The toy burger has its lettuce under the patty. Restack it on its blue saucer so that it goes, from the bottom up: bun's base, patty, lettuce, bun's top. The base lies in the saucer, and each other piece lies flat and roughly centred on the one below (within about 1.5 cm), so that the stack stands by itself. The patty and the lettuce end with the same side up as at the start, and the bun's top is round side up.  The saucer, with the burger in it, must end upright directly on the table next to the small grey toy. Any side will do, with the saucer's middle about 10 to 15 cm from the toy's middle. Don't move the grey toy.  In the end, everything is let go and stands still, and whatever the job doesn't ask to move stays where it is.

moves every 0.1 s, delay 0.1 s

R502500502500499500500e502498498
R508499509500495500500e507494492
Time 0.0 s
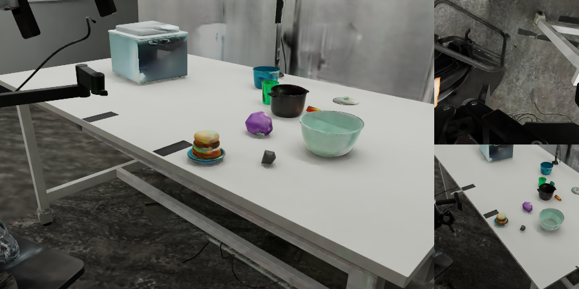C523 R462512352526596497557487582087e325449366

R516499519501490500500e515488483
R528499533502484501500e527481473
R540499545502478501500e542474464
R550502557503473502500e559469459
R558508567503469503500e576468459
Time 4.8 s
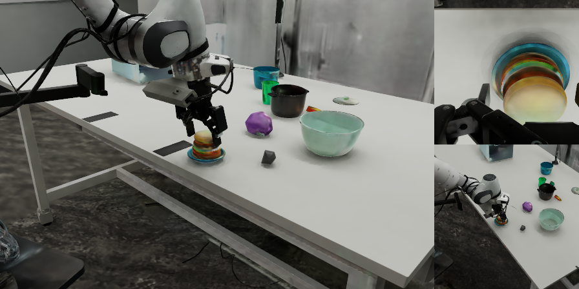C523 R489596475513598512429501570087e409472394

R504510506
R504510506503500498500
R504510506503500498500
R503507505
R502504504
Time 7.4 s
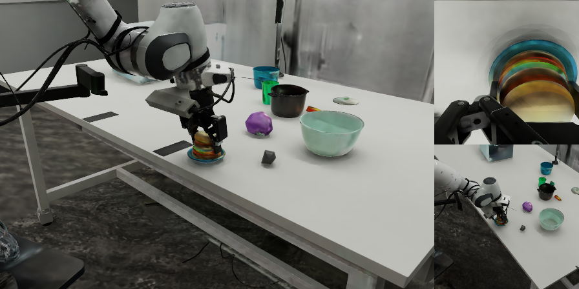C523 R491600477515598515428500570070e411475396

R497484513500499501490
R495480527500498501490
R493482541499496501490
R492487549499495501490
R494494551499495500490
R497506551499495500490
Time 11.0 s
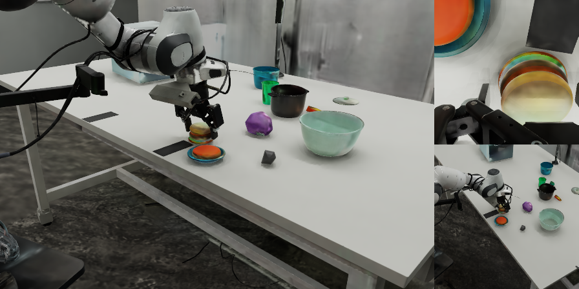C523 R487604507513598517421500561087e412496408

R497494495
R497496494
R497498495
R497500495
R497501497
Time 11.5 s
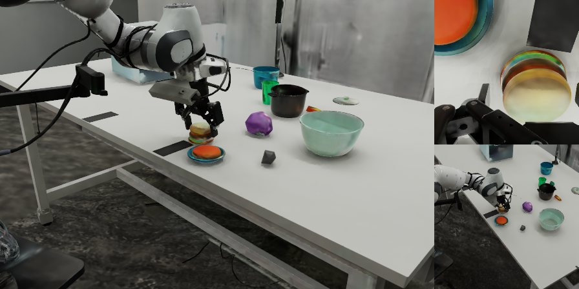C523 R486602506513598516421500562087e411495407

R498501499
hold
hold
R501500502
R501500502
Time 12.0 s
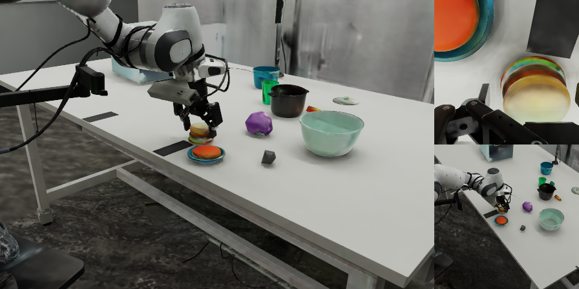C523 R486602506512598516421500562087e411494407

R501500502
R501500502
R501500502
R501500502
R501500502
R501500502501500499460
R501501502500500499460
R501501502500500499460
R500501501500500500460
R500501501500500500460
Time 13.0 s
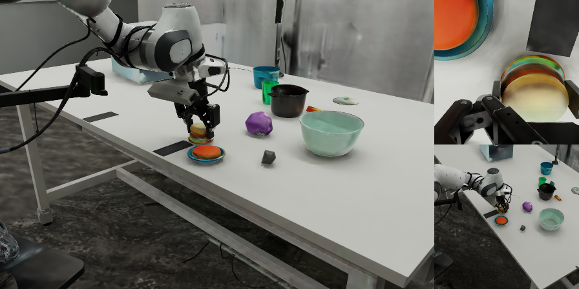C523 R486602506512598516421500562065e411494407

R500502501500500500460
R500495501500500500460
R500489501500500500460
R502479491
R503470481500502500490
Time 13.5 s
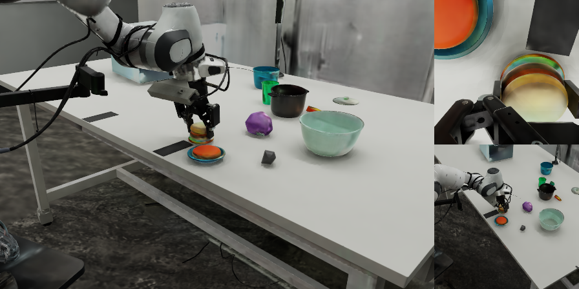C523 R486601506513598517421500562065e411492406

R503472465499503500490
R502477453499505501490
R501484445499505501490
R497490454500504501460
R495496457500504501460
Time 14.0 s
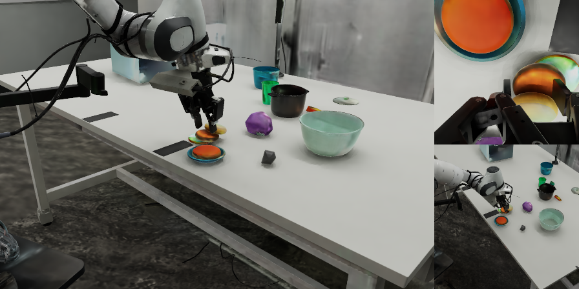C523 R490594494515598516425501566041e410483402

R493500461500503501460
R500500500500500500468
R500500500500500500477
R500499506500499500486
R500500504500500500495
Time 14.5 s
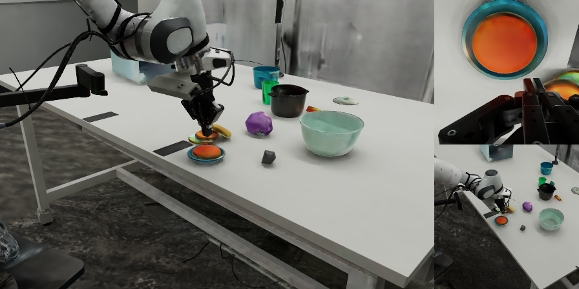C523 R490594488515598515426501568000e410478399

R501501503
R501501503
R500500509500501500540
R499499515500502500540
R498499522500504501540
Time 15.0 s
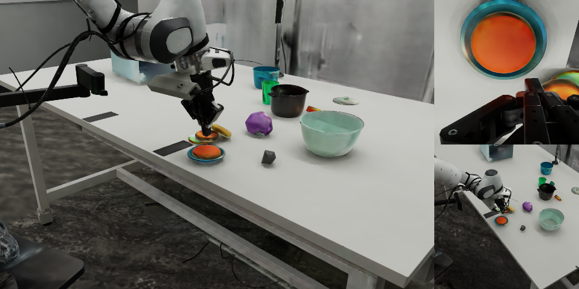C523 R490593489515598516426501568011e410478400

R498500526500505501540
R499503527499506501540
R500504527498507501540
R502507526498507501540
R502509525498506501540
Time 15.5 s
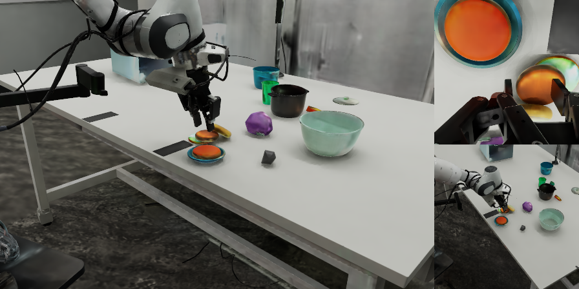C523 R488592497516597516430500572053e409482403

R504514520498505501534
R506518516498504501526
R506516511499503501518
R507516508499503501509
R506514506499503501500
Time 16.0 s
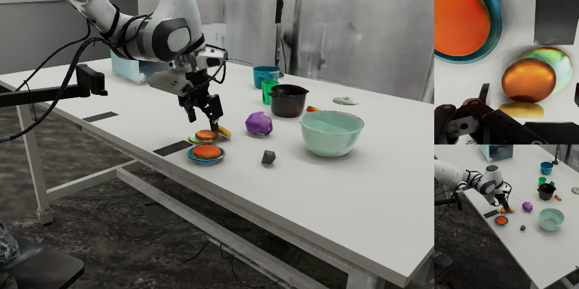C523 R488596502516598515433500574087e409488406

R506513505499503501500
R505511504
R504511504
R504511504
R504512504
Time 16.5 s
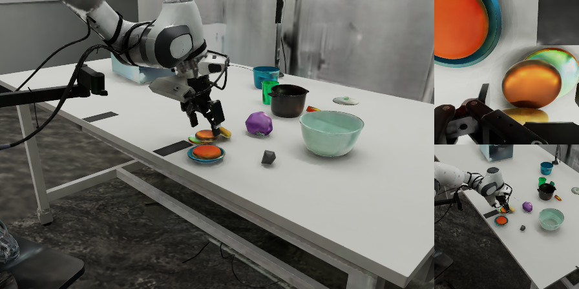C523 R489600503516598515433500575087e410491407

R504511504
R503508504
R503505503
R503503503
R502503503
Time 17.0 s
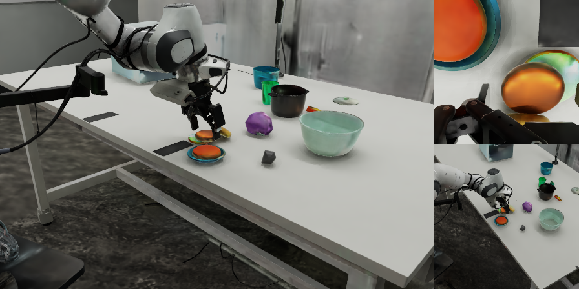C523 R490602503516598515433500575087e410494408

R502503502
R502503502
R501503501
hold
hold
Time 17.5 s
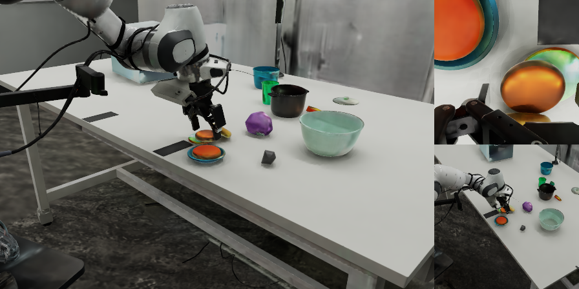C523 R490603504516598514435500576087e411495408

hold
hold
hold
hold
R499499499500500500460
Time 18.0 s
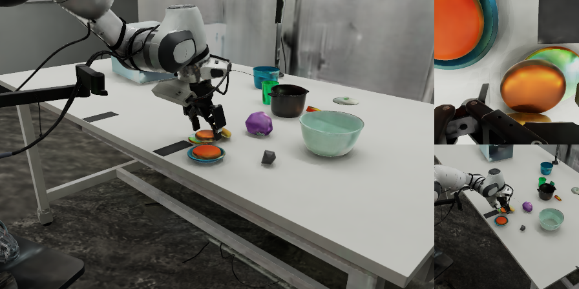C523 R490603504516598514435500576087e411496408

R499499499500500500460
R499499499500500500460
R499499499500500500460
R499499499500500500460
R499499499500500500460
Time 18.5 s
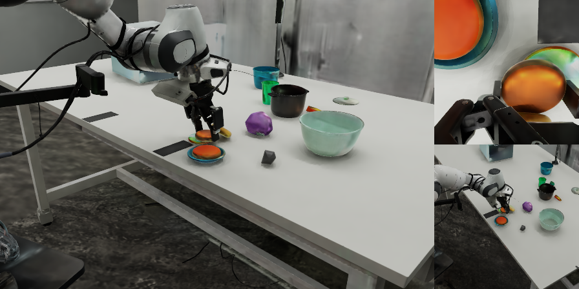C523 R490603504516598514435500576065e411496408

R499499499500500500460
R499499499500500500460
hold
hold
hold
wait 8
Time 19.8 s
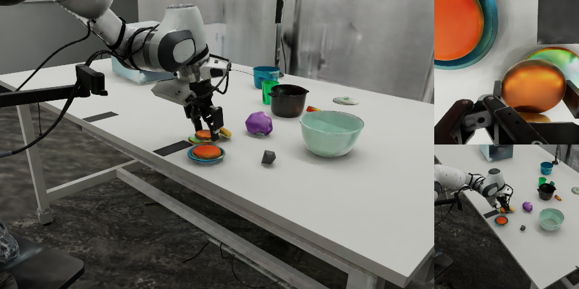C523 R490602504516598514435500576065e411495408

hold
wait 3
R499499499
R496498497
R493496495
R491494493500499500490
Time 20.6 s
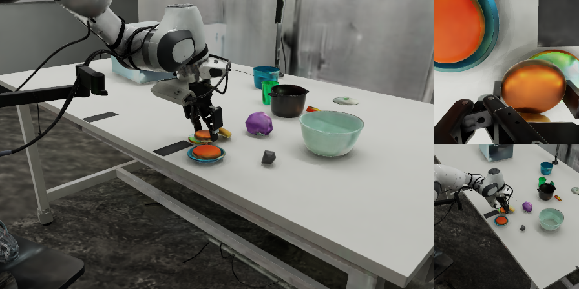C523 R489602503515598513435500576065e410493408

R489492491
R489490488
R490488484500498500490
R491485480
R496483472500496499490
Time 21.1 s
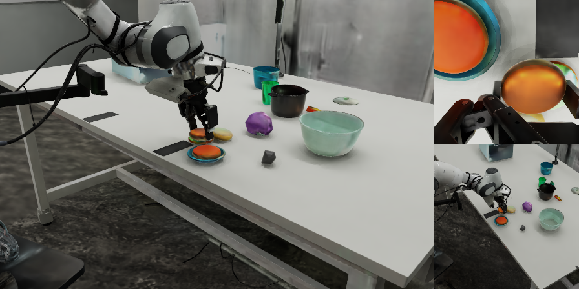C523 R486599499515598513435500576065e409487406

R500480465501495499490
R505483459501494500490
R507486458500494500490
R504490468501494500490
R502496476501494500490
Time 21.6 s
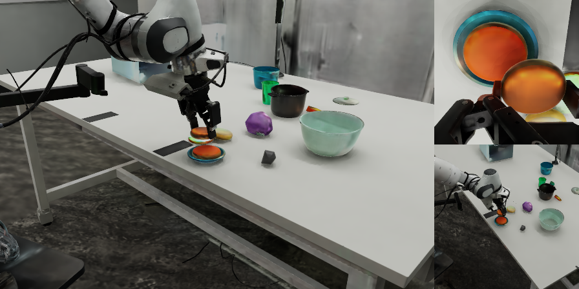C523 R489594485516598512433501575065e408477400

R500501483502494501490
R499504488502494501490
R501504491502494501490
R501503493502495500490
R501501498502495500490
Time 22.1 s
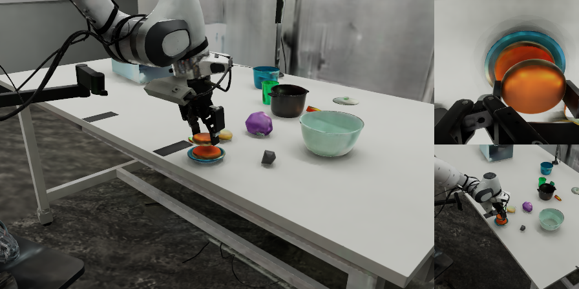C523 R490595478515598512431502573065e409473396

R500502502502496500490
R499503504502496500490
R500505504503496500490
R500507504503496500490
R501506504502496500490
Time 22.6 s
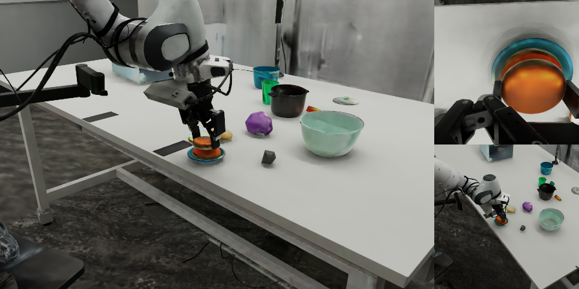C523 R490597476515598512431502572065e409473396

R501504505502496501490
R501502507502496500490
R502502508502496500490
R501502509502496500490
R502502509502496500490
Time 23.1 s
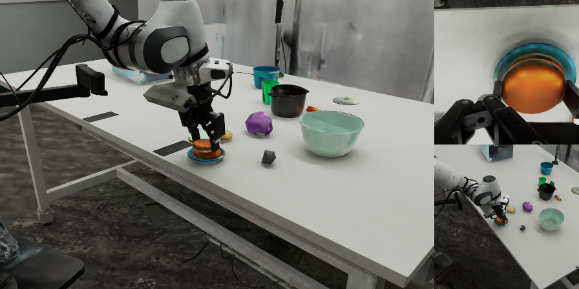C523 R490597475515598512431501572065e410473395

R502502508502497500490
R503502506
R504502504
R503503503
R503502503
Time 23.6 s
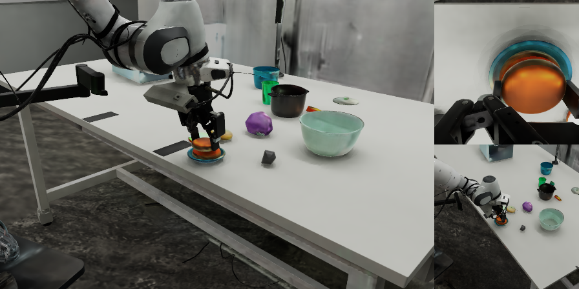C523 R490597476514598514429500570065e410473395

R502501503
R502500503
R501500502
hold
hold
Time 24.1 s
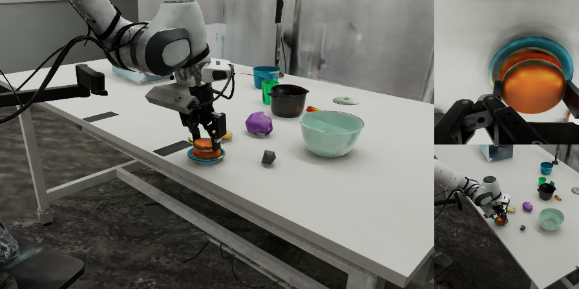C523 R491598477515598515428500570065e411474395

hold
hold
R499501499500500500522
R499503499500500500522
R499503499500500500522
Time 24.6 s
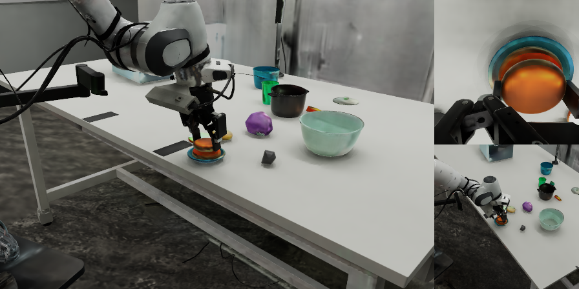C523 R491598477515598515429500570070e411474395

R499503499500500500517
R500505499500500500508
R500507499
R500509499
R500510499
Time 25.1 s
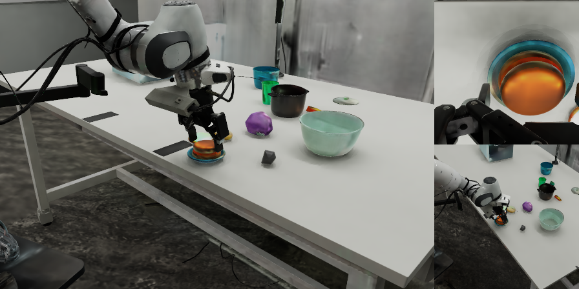C523 R490600477514598514429500570087e411475396

R500510499
R501507499
R501504500
hold
hold
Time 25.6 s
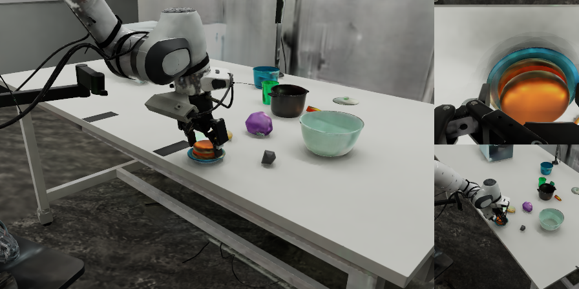C523 R490603477514598514429500570087e412476396

hold
hold
hold
hold
hold
hold
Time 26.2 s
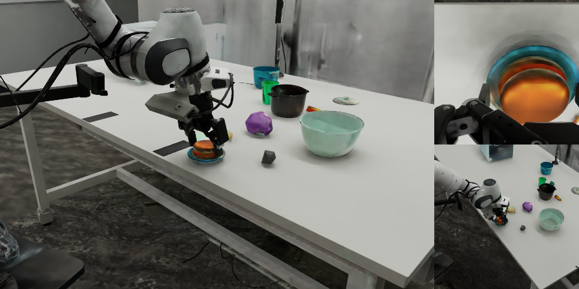C523 R490602477514598515429500570087e412476396

R500500499500500500460
R500500498500500500460
R500500498500500500460
R500500499500500500460
R499501498500500500460
